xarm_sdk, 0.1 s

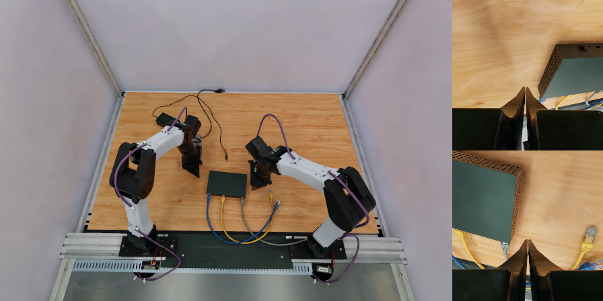R 223 -81 51, 15 23 -96, 6 -97 -22, 0. L 277 142 46, -7 -23 -97, 5 -97 23, 0. Camera -152 20 963, 51 1 -86, 1 -100 0
right.set_servo_cartesian([222.5, -80.9, 51.2, -166.8, -9.2, 1.3])
right.set_gripper_position(0)
left.set_servo_cartesian([277.5, 141.5, 46.3, 166.7, 4.8, 2.1])
left.set_gripper_position(0)

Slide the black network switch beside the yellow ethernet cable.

right.set_servo_cartesian([223.3, -85.3, 55.3, -164.3, -10.9, 2.3])
left.set_servo_cartesian([271.7, 131.0, 51.3, 165.7, 3.2, 3.1])
